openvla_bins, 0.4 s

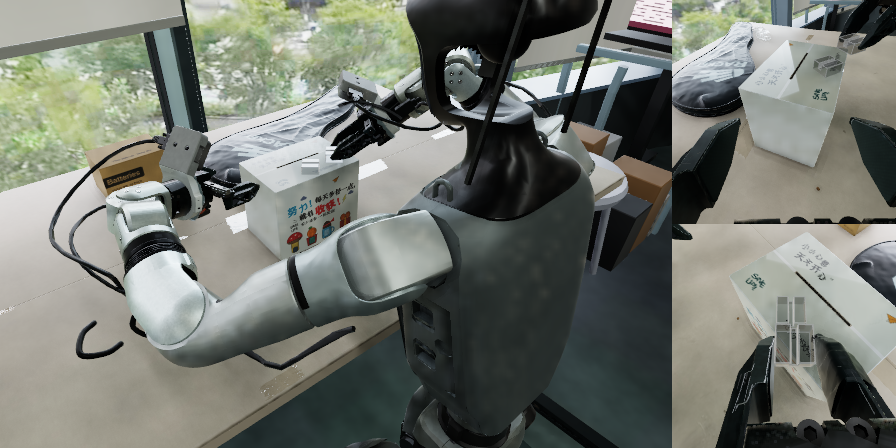R 1 -120 754, -79 50 35, -2 -59 81, 28. L -156 -65 688, 49 -29 82, 86 29 -41, 81. Camera 537, 0 -80 -60

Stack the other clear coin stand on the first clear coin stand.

128 128 128 128 128 128 54 128 128 128 128 128 128 254
